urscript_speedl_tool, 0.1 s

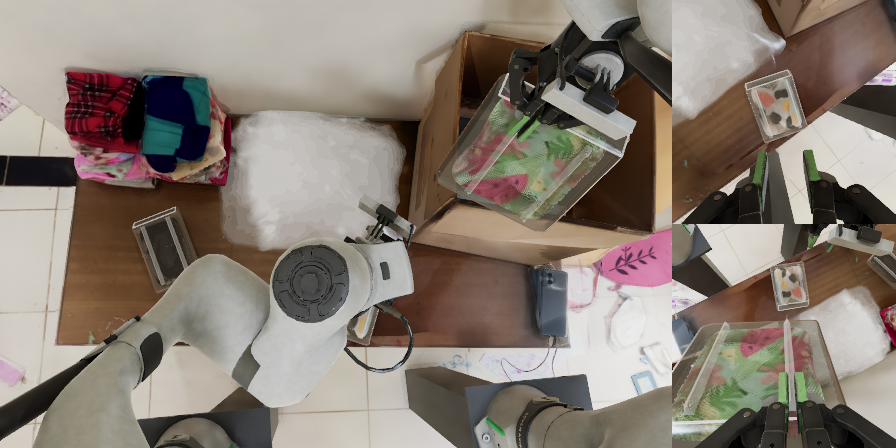R 258 535 244, -22 94 -26, -90 -9 42, 10. L 71 749 75, 21 97 11, 83 -12 -54, 36. Camera 1129, 5 98 21, 100 -5 0

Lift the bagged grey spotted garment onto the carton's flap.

speedl(in_tool([-0.046, -0.035, -0.023, 0.01, -0.16, -0.11]), a=5) # right
rq_move(255) # right
speedl(in_tool([-0.017, 0.018, 0.085, 0.04, -0.03, -0.07]), a=5) # left
rq_move(153) # left
